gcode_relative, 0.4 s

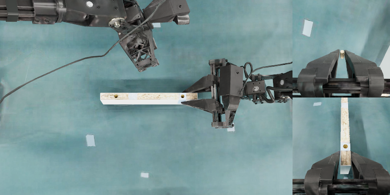R -7 -92 60, 0 90 -43, 100 0 -1, 16. L 112 2 79, 6 -28 -96, -95 -30 3, 6. Camera -170 3 809, 21 0 -98, 0 -100 0

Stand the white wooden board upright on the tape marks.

T1 G91 G1 X7.2 Y-8.0 Z-8.8 A0.2 B0.0 C0.0 S0.0
T2 G91 G1 X-32.2 Y-28.5 Z9.5 A-14.8 B-4.2 C-4.4 S0.0
